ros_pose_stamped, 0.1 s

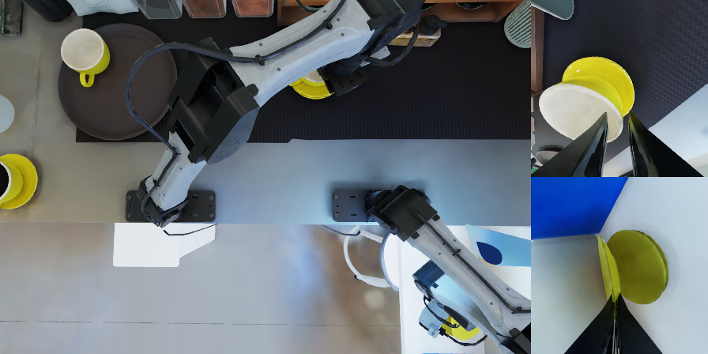R -277 -502 85, -44 -61 -66, 39 53 -75, 3. L 263 -114 369, 9 8 -99, -86 -49 -12, 29. Camera -4 -5 997, 10 3 -99, 0 -100 -3
right_pose: {position: {x: -0.2768, y: -0.5019, z: 0.0853}, orientation: {x: -0.282, y: -0.865, z: 0.395, w: 0.126}}
right_gripper: {position: 0.0034}
left_pose: {position: {x: 0.2628, y: -0.1138, z: 0.3686}, orientation: {x: -0.864, y: 0.500, z: -0.020, w: 0.060}}
left_gripper: {position: 0.0295}

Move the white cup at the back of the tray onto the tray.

right_pose: {position: {x: -0.2770, y: -0.5008, z: 0.0804}, orientation: {x: -0.284, y: -0.866, z: 0.392, w: 0.126}}
right_gripper: {position: 0.0000}
left_pose: {position: {x: 0.2640, y: -0.1159, z: 0.3683}, orientation: {x: -0.864, y: 0.500, z: -0.023, w: 0.057}}
left_gripper: {position: 0.0000}
